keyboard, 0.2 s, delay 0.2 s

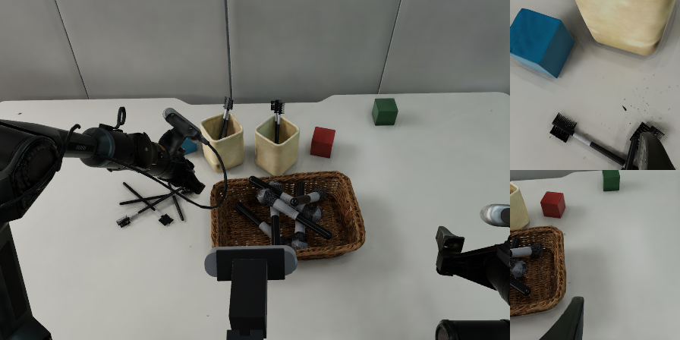R 310 546 356, 2 51 86, 100 5 -5, 101. L -146 728 644, 25 80 54, 76 18 -62, 26. Camera 834, 0 75 66, 100 0 0

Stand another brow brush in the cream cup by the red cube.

L> a25 f9 s10 k5 e3 j3 x1
